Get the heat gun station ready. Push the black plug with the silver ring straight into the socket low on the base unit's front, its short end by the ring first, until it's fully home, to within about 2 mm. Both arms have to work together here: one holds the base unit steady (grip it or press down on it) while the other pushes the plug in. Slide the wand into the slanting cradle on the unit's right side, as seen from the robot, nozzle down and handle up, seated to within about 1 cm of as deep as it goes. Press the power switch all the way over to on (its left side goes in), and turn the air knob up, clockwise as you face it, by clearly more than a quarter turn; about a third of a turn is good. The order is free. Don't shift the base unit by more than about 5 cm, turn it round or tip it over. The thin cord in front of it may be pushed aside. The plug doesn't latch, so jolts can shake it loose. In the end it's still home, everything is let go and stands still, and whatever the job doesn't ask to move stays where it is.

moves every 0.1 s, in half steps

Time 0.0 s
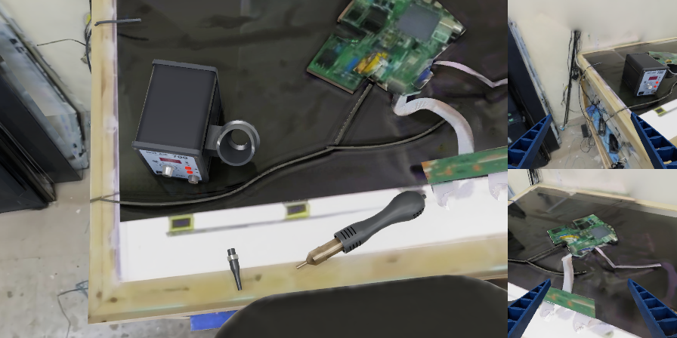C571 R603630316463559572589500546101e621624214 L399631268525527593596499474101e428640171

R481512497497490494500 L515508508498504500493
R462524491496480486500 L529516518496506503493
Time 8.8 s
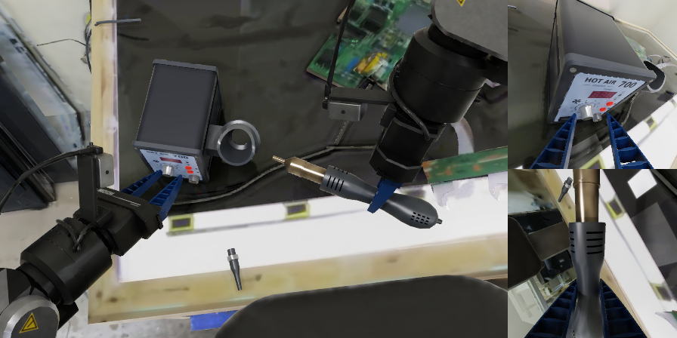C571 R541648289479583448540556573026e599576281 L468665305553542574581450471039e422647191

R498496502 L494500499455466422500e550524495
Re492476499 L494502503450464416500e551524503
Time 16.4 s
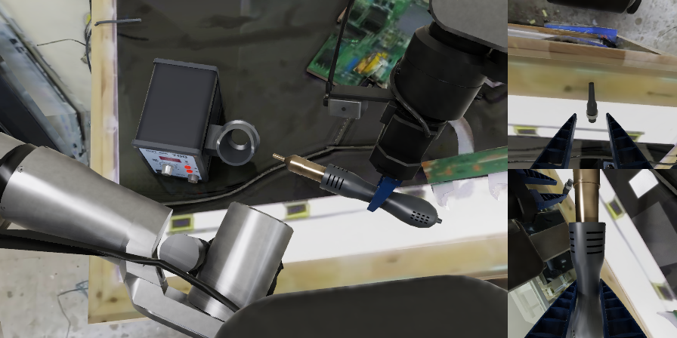C571 R541647289478582448541556572026e597570281 L492675272497599513403501476037e435589278

L497528505
L500522502
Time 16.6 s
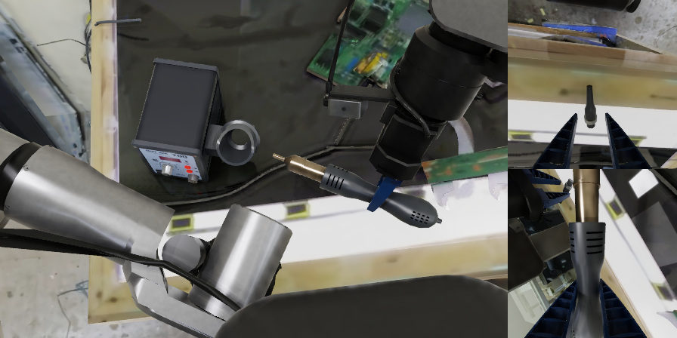C571 R541647289478582448541556572026e597570281 L492678272497599513403500476036e436588278

L502518500e517480504
L502514498e521468503
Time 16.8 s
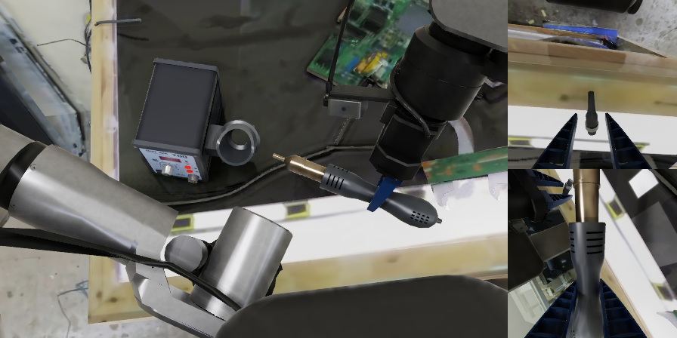C571 R541647289478582448541556572026e597570281 L492679272497599513403500476036e438587279

L497504505
hold
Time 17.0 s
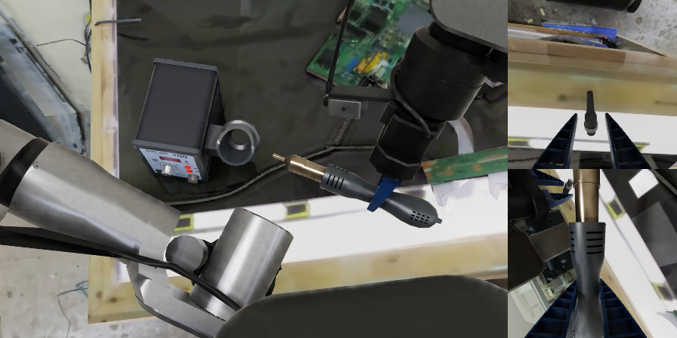C571 R541647289478582448541556572026e597570281 L492680272497599513403500476036e438585279

hold
hold
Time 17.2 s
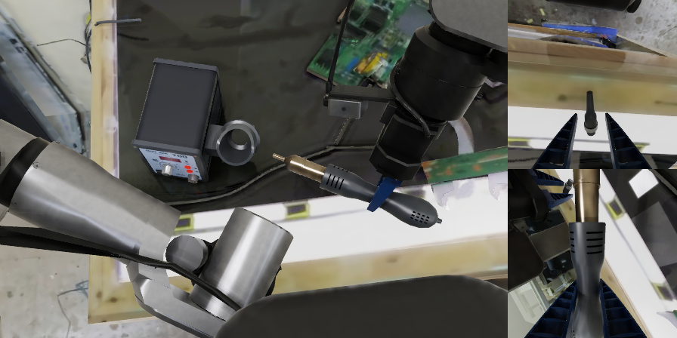C571 R541647289478582448541556572026e597570281 L492680272497599513403500476036e438585279

L500500502500500500465
L500500502500500500465
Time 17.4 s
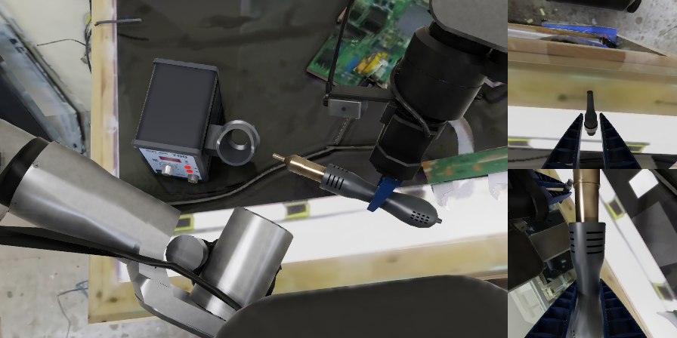C571 R541647289478582448541556572026e597570281 L492680272497599513403500476019e439585279

L500500500500500500479
L500500500500500500485
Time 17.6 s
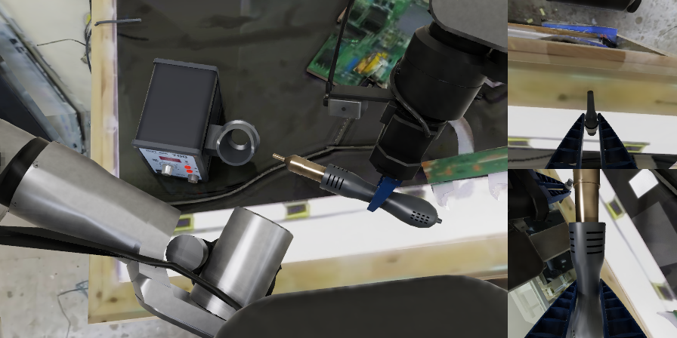C571 R541647289478582448541556572026e596570281 L492680272497599513403500476017e439585279

L500500500500500500485
L500500500500500500485
R484492498493512497490 L500486500
R467482497487522496490 L500474500
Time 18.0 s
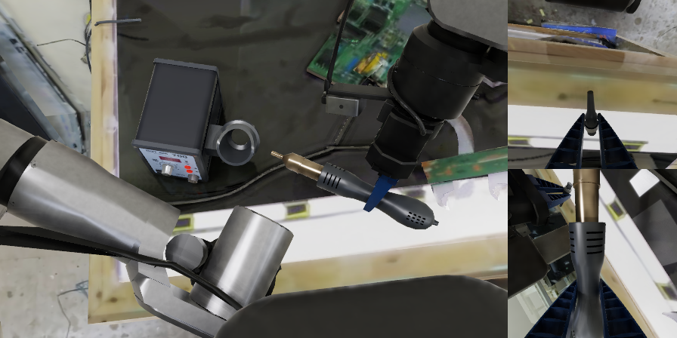C571 R539646289476581446546558567026e596570281 L492678272497599513403500476017e438583278

R447470495477534497490 L490468514508508487490e457456484
R436464493471544496490 L479468523514516474490e408458463
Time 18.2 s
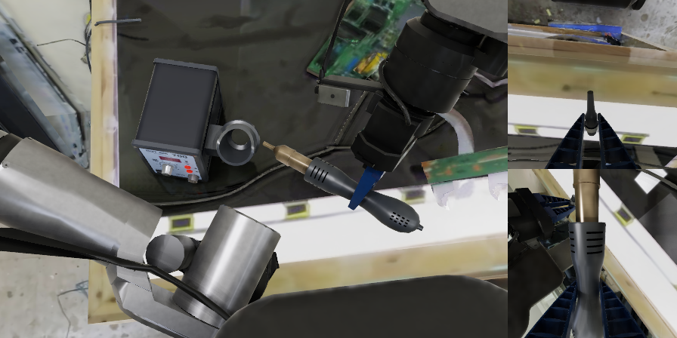C571 R532642288469576443555563554026e594570282 L491675274504599516402508480017e432580276

R432464491471546496490 L462474532518520469490
R432464491471546496490 L458482532515520464490
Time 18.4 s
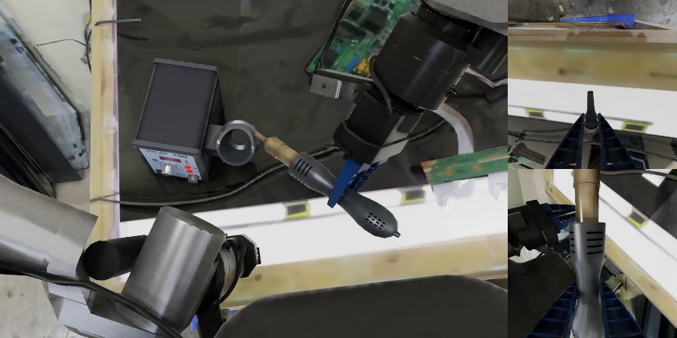C571 R525639287460570441564567536026e593570283 L488672278519596522403521490017e418577268

R430462492469548496490 L448492536512520460490
R432462491469546496490 L441500543514518458490
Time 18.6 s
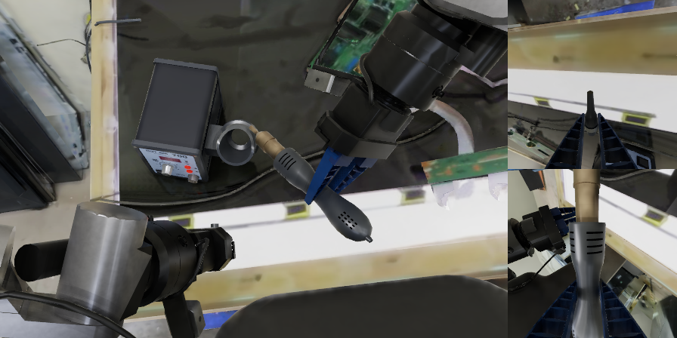C571 R517634286450564441570569516026e593570283 L484671282536590524407537502017e403577256

R432462489471546496490 L442508547511514464490
R432460489471546496490e521506491 L444514548508510471490
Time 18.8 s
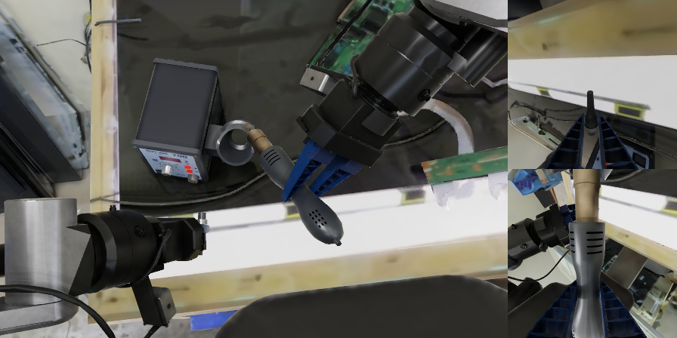C571 R510631285441559444573568496026e594570282 L479671286549584525413548509017e395577245

R434460487469546496490e525508488 L459516550507506477490e474516459
R432460488469546498490 L467520553506502483490e488524484
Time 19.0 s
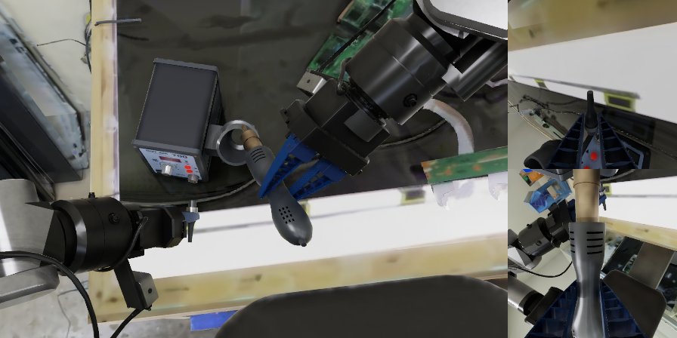C571 R502626285433554449571566475026e596570281 L476673292556579526417554514017e393578242

R433460485471546496490 L485518538503498490490
R433458485471546496490 L496516529502494498490
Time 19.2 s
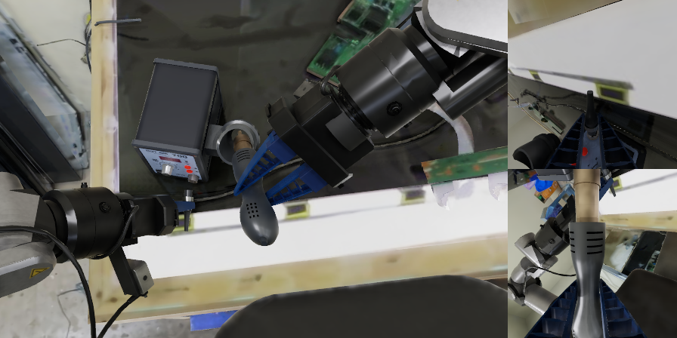C571 R495622283425549456566560455026e598569280 L474674296557577528418556513017e393579242

R442468488473540498490 L503510510
R451480495477536497490 L502504502e495518495
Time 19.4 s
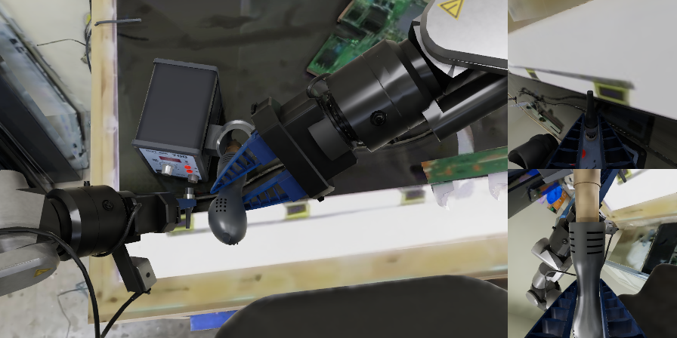C571 R489619283419546463559555440026e599567278 L474675296557577528418556513017e393581243

R471506512485522496490 Le493518491
R489526524494510499490
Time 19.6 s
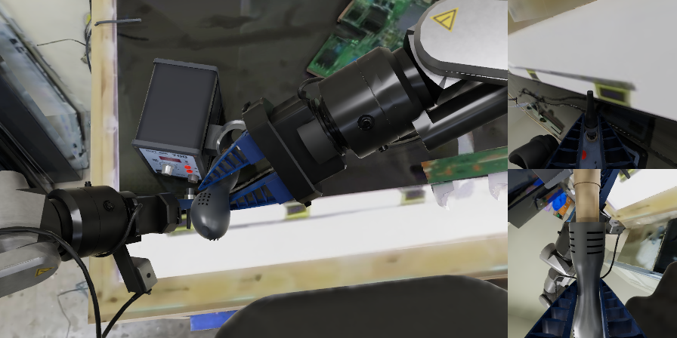C571 R487620284418546466555552435026e598567279 L475675296557577528418556513017e393582242

R501542534
R507546533
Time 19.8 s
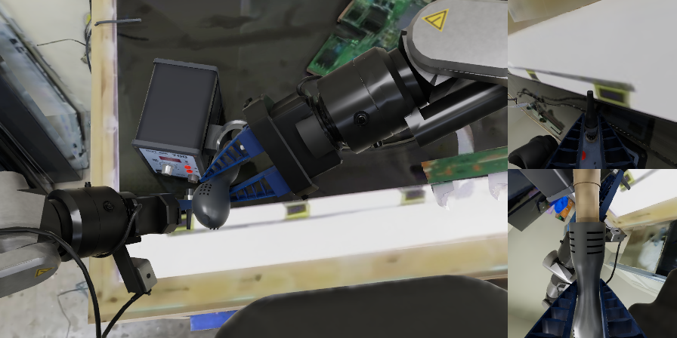C571 R487625288417546467554552434026e598570280 L475675296557577528418556513017e393582242

R508546531
R508544529
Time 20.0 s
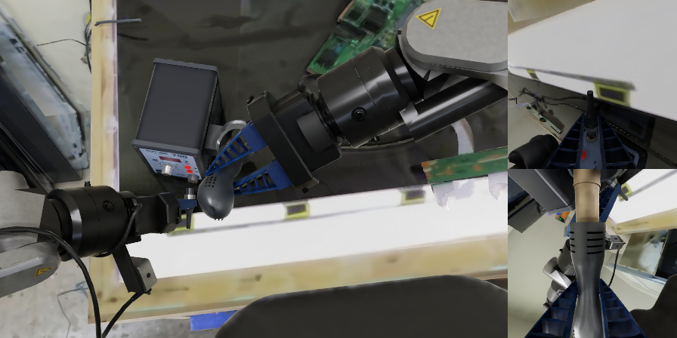C571 R487629291417545468554552434026e596573282 L475675296557577528418556513017e393582242

R508544529
R508544527
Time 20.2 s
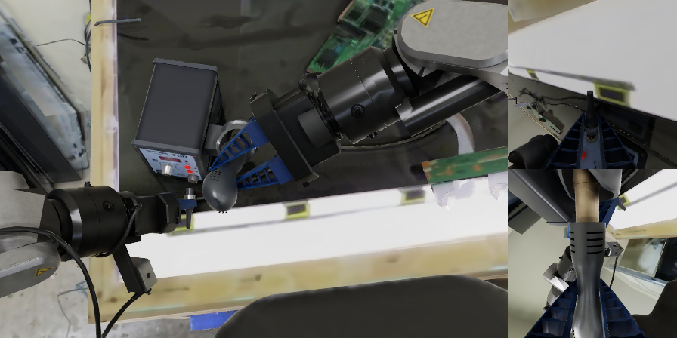C571 R488633294417545468554552434026e595575283 L475675296557577528418556513017e393582242

R507536519
R506528511
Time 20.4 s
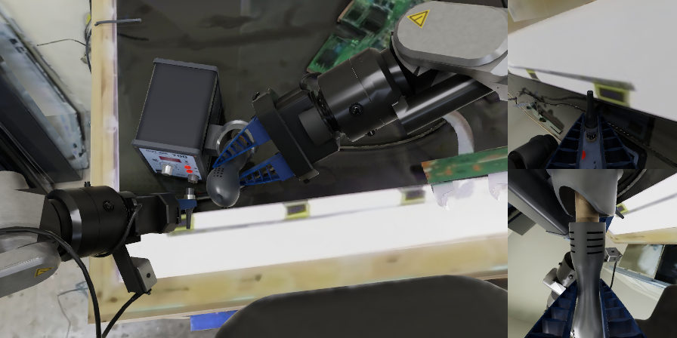C571 R489637296417545468554551433026e595578284 L474675296557577528418556513017e393582242

R503516506
R502506500
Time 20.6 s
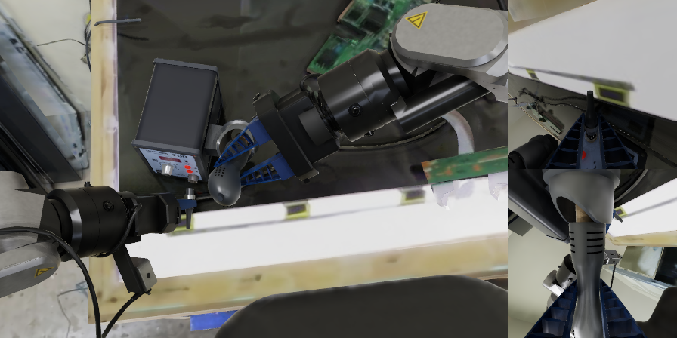C571 R489638296417545468554551433026e594578284 L474675296557577528418556513017e393582242

hold
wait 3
R501502504
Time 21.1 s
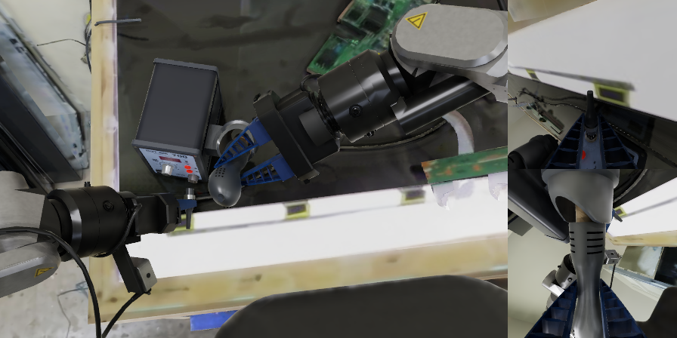C571 R489638296417545467554551433026e594579284 L474675296557577528418556513017e393582242

R501502508
R502510516
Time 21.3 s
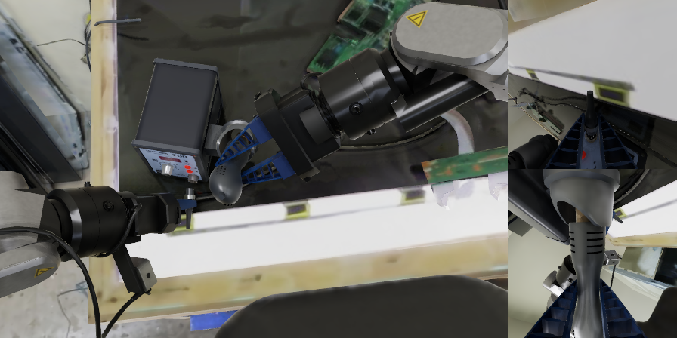C571 R489638297417545467554551433026e594579285 L474675296557577528418556513017e393582242

R503518520
R504526526
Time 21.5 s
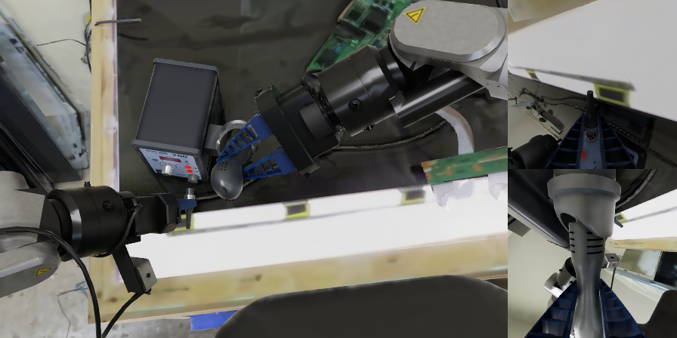C571 R490640299417545467554551434026e593581285 L474675296557577528418556513017e393582242

R504530526
R504530526
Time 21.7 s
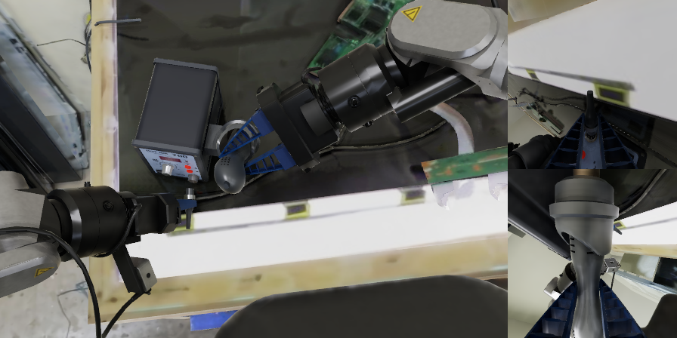C571 R490644302417546467554551434026e591583286 L474675296557577528418556513017e393582242

R503528524
R503524518504500499490e495528505
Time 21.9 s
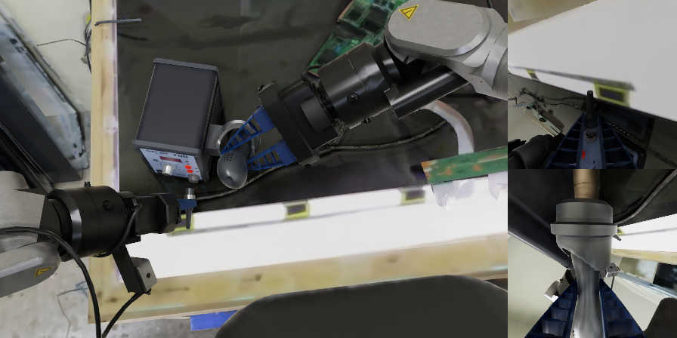C571 R491646304417546468555552434026e590585287 L474675296557577528418556513017e393582242

R500520514e498522502
R499514508504500499490
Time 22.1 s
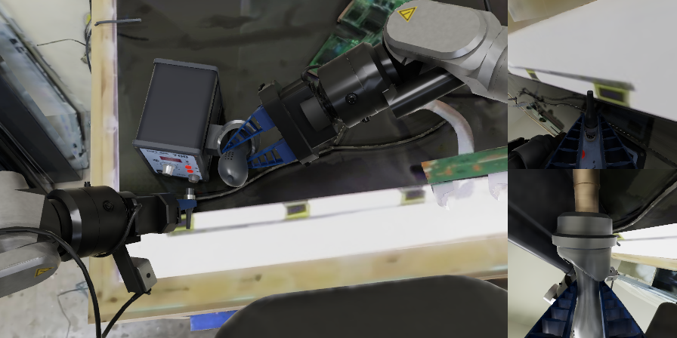C571 R491648305417547468555553435026e590587287 L474675296557577528418556513017e393582242

R499512506
R500506502
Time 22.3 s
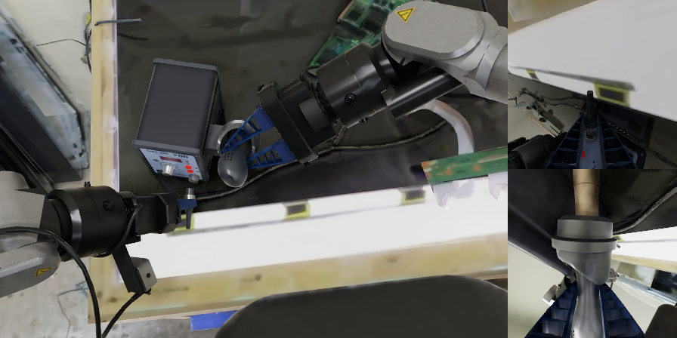C571 R491649305418547468555553436026e590587287 L474675296557577528418556513017e393582242

R500504502
R501504504
R503504504
R503504504
R501504504
R500504502
R502504502
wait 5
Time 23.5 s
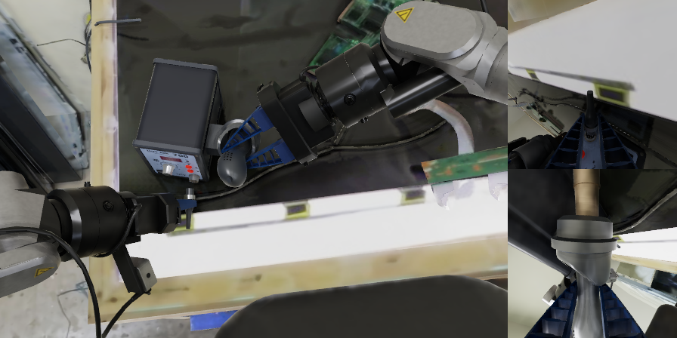C571 R490649306418547468555553436026e589588287 L474675296557577528418556513017e393582242

R502502502502500500532
R502502502502500500532
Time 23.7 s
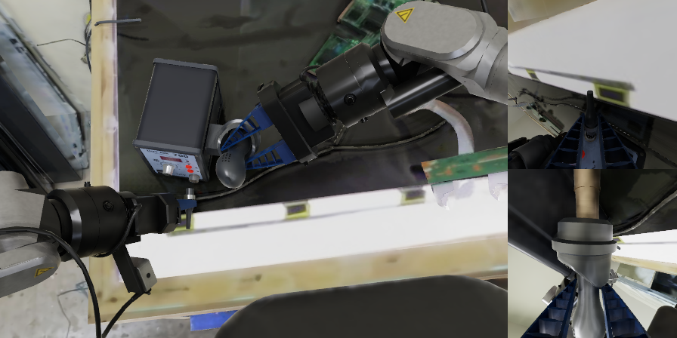C571 R491649306418547469555554436041e589588287 L474675296557577528418556513017e393582242

R500500498500500500525
R497498496500500500506
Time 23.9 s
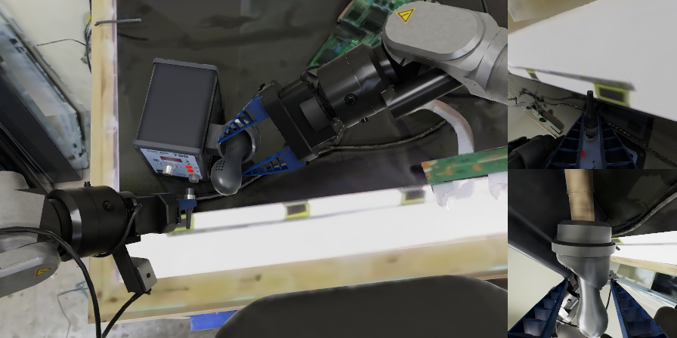C571 R491650306418548469555553436056e590588287 L474675296557577528418556513017e393582242

R497498496
hold
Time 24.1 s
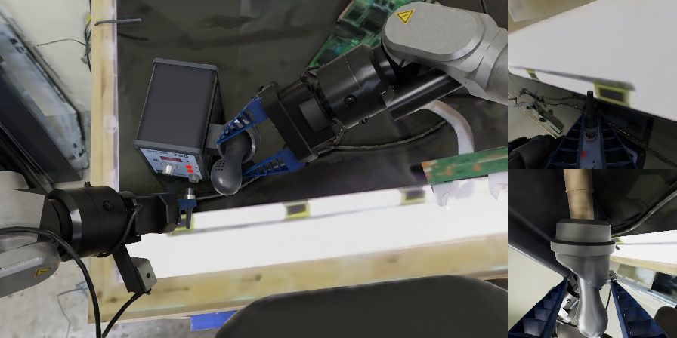C571 R491650306418548469555553436056e590587287 L474675296557577528418556513017e393582242

hold
R523488503
R545478506
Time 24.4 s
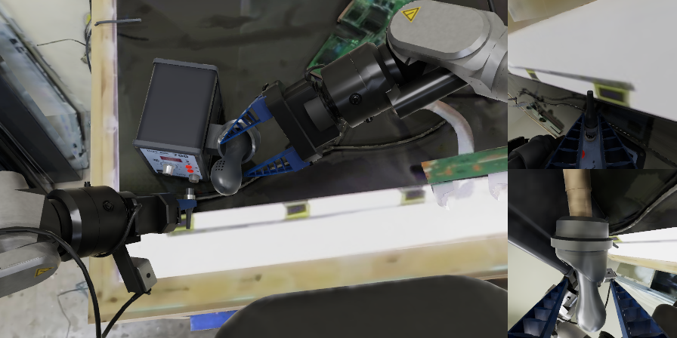C571 R494648306418547469555553436056e591586286 L474675296557577528418556513017e393582242

R549466521512498500489
R543460530524496499489
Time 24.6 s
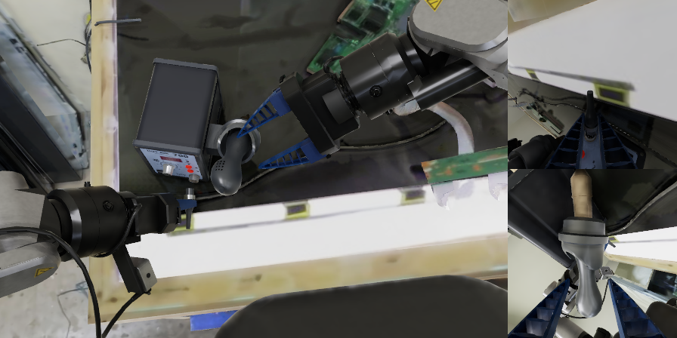C571 R499645308418550471556557439049e594584285 L474675296557577528418556513017e393582242

R516458542536496497475
R493460549542494496480
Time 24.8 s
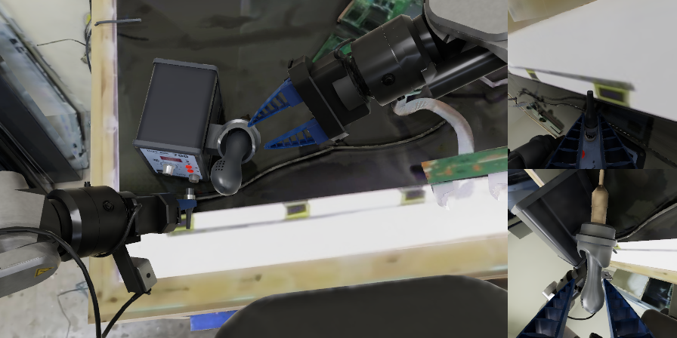C571 R500641313419555477558563448032e595580284 L474675296557577528418556513017e393582242

R460468548540494496476
R440480549536494497485
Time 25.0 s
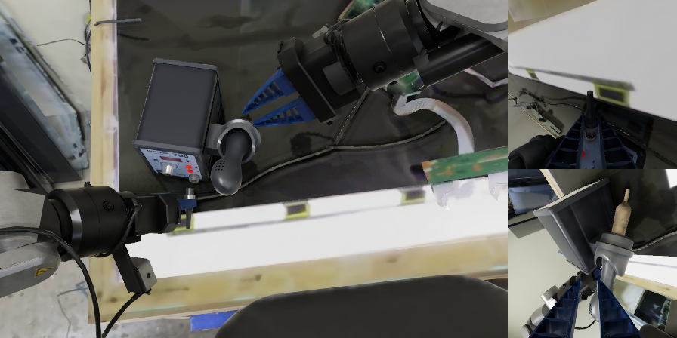C571 R496639318421559483560569459017e592578285 L474675296557577528418556513017e393582242

R419492542526494498488e443506526
R407500542520496499494e430518530
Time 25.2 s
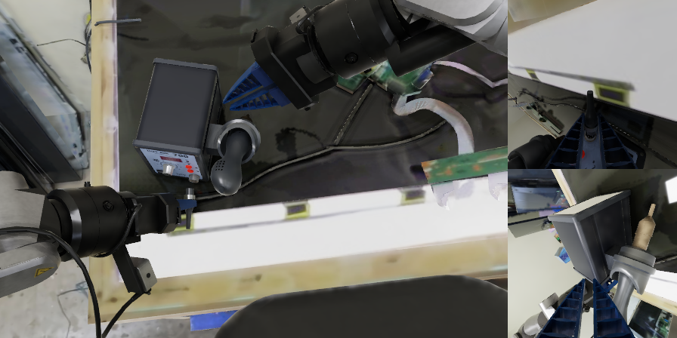C571 R488639323422561487561572466009e586578288 L474675296557577528418556513017e393582242

R411510531514498500500
R427518525512498500500
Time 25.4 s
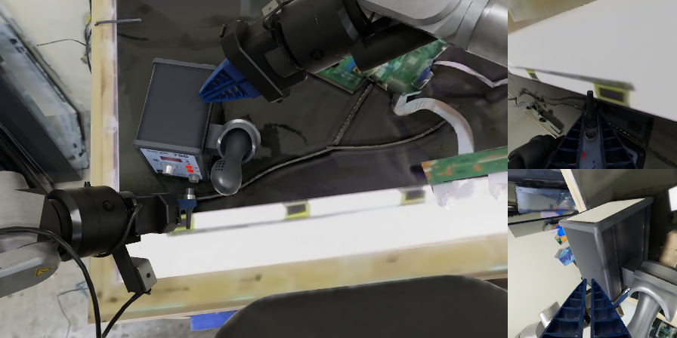C571 R479640326422561490561573470006e579580290 L474675296557577528418556513017e393582242

R454524519508498501495
R473528510504500499495
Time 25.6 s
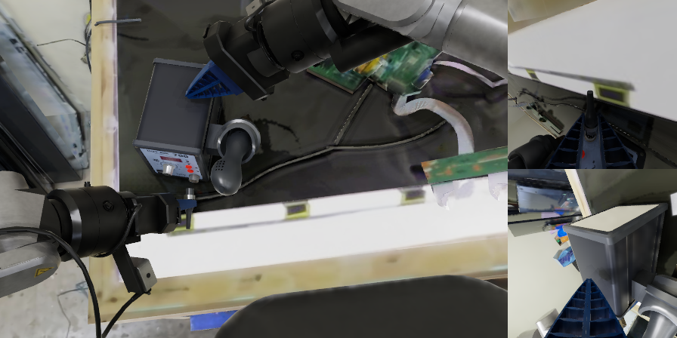C571 R475642328422562491561574472000e575582291 L474675296557577528418556513017e393582242

R489526506
R496522501
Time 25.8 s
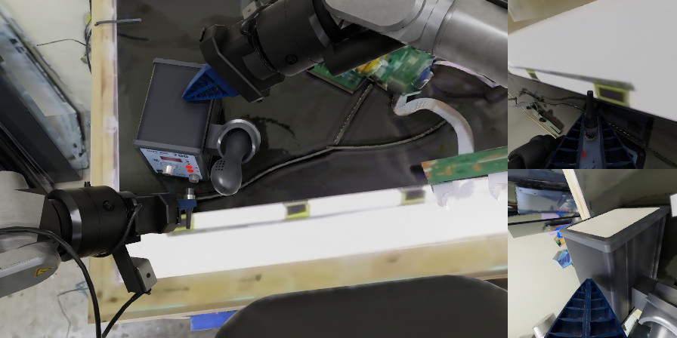C571 R474644328422562491561574473000e574583292 L474675296557577528418556513017e393582242

R502516500
R500512500
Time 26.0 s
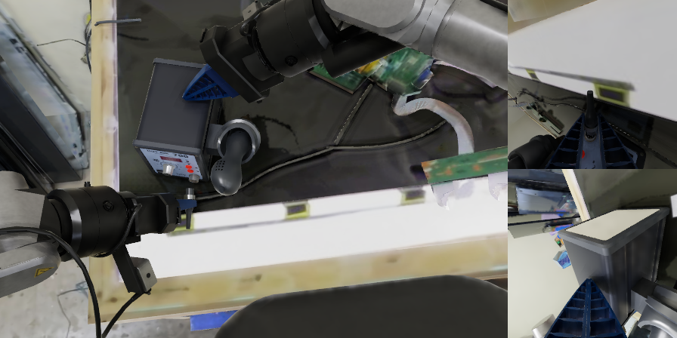C571 R474645328422561491561574473000e574584292 L474675296557577528418556513017e393582242

R502512498
R502512498
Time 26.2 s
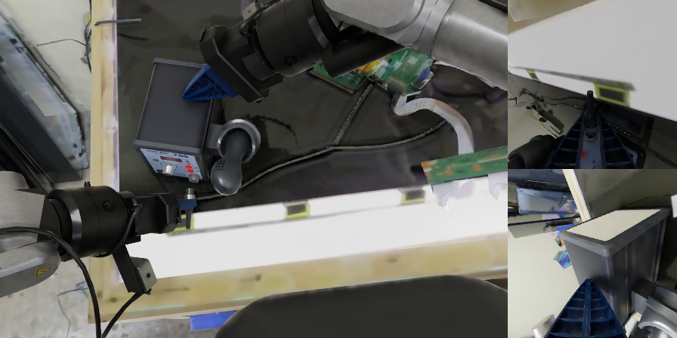C571 R474645329421561492561574473000e574584292 L474675296557577528418556513017e393582242

R504512497
R504512497
R504512497
R504512497
R504512497
R504512497
R504512497
R504512497
R504512497
R504512497
R504512497
R504512497 L503498504
R504512497 L505496507502498500490
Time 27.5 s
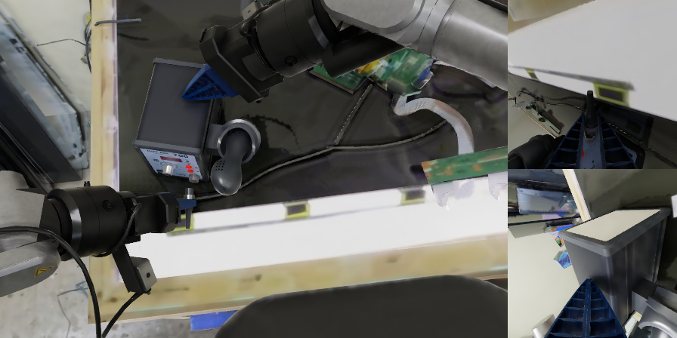C571 R474645329421561492561574473000e574584292 L474675297557577529418556512017e393582242

R504512497 L507496509
R504512497 L509498505
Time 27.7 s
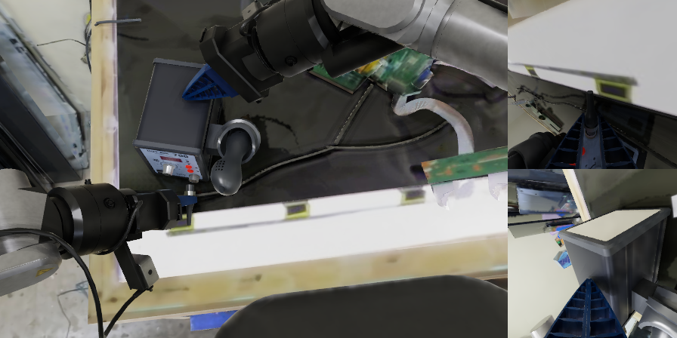C571 R474645329421561492561574473000e574584292 L475675298557577529418556512017e393583242

R504512497 L505500505
R504512497 L503500510
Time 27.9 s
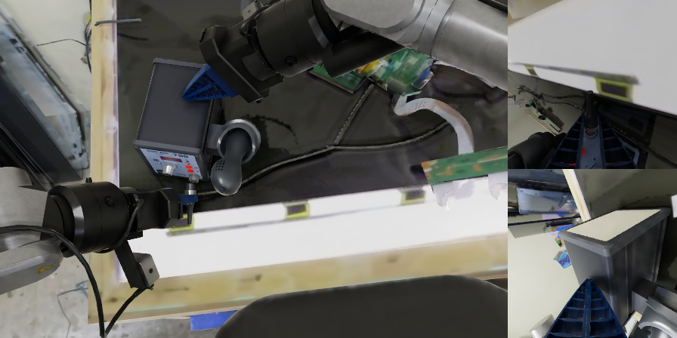C571 R474645329421561492561574473000e574584292 L475675298557577529418556512017e393583243

R504512497 L505500507
R504512497 L507500505
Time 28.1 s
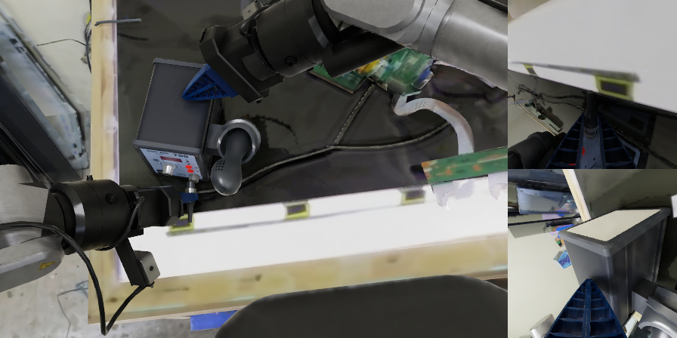C571 R474645329421561492561574473000e574584292 L475675299557577529418556512017e393583243

R504512497 L507502503
R504512497 L505502503500502498490
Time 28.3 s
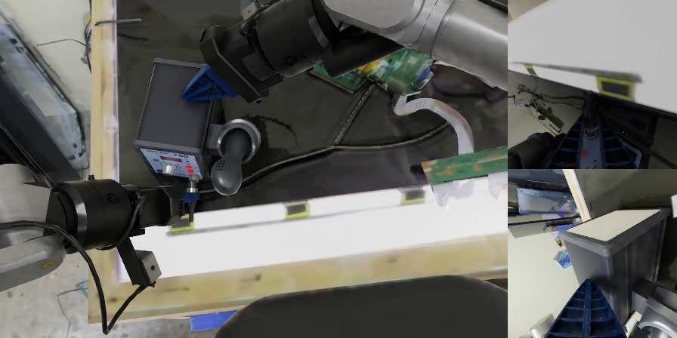C571 R474645329421561492561574473000e574584292 L476675299557577529418556512017e393583244

R504512497 L503502504498504500490
R504512497 L503502504494504501490
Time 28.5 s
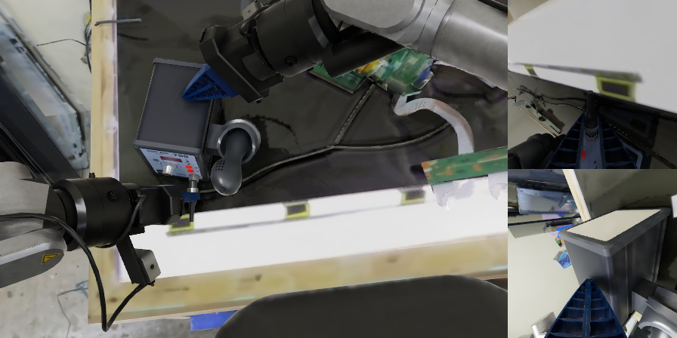C571 R474645329421561492561574473000e574584292 L476676299558577527418556513017e394583245

R504512497 L503498504490508501490
R504512497 L501498504486510502490e506512511
